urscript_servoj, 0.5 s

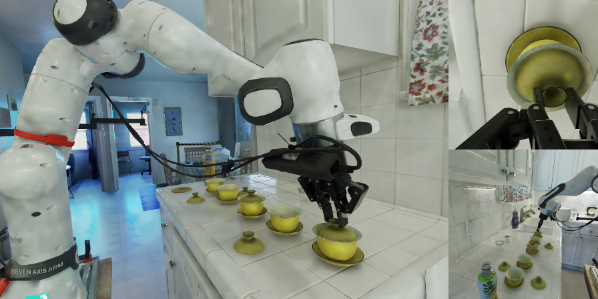R joints 8 19 -46 -114 36 135 -61, 546 -347 90, 28 2 -96, -4 100 1, 27. Camera 149 -623 280, 47 88 -9, 88 -47 -5
servoj([0.1363, 0.3283, -0.8000, -1.9923, 0.6262, 2.3558, -1.0687])
rq_move(176)

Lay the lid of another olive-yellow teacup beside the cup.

servoj([0.1375, 0.3305, -0.7985, -2.0087, 0.6342, 2.3881, -1.0762])
rq_move(254)
